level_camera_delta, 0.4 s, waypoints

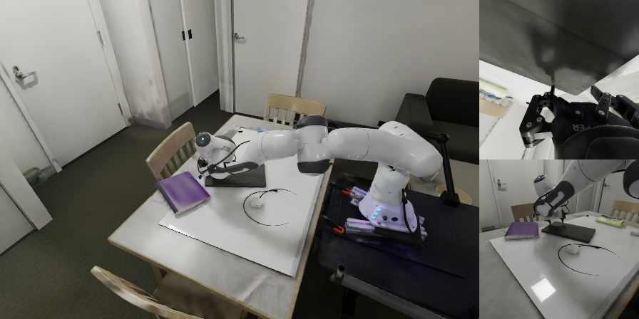R -146 860 1091, 4 83 56, -93 23 -27, 88. Camera 884, 0 61 80, 100 1 0

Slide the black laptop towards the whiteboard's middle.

R531500517500506495500
